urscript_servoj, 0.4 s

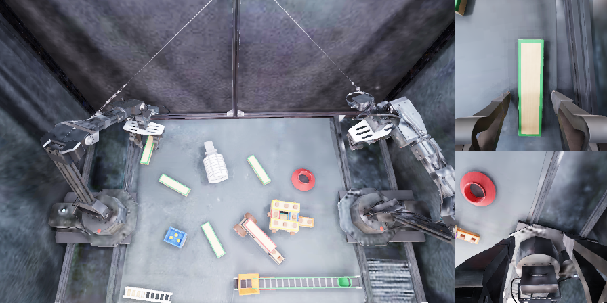R joints -70 -29 27 0 92 0, 191 -396 234, 0 0 -100, 35 -94 0, 54. L joints 71 17 24 -3 63 -9, 290 361 16, -26 4 -97, 15 99 0, 55. Camera -188 18 1056, 40 2 -92, 0 -100 -2
servoj([-1.2247, -0.5086, 0.4663, 0.0059, 1.6055, 0.0076]) # right
rq_move(21) # right
servoj([1.2459, 0.3001, 0.4233, -0.0515, 1.1013, -0.1526]) # left
rq_move(19) # left

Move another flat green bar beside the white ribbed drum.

rq_move(15) # right
servoj([1.2408, 0.3070, 0.4200, -0.0474, 1.0956, -0.1512]) # left
rq_move(15) # left
